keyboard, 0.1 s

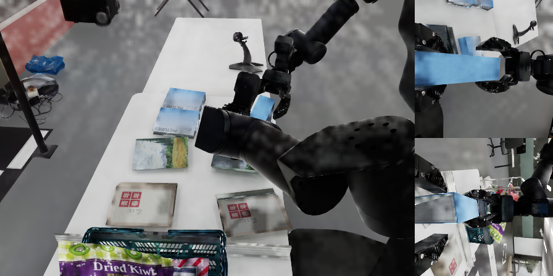R 157 542 791, -43 25 -87, -90 -1 45, 69. L 124 550 704, 36 60 72, 90 0 -44, 44. Camera 764, 0 63 78, 100 0 0

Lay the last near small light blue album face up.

R> s1 x40 L> x13
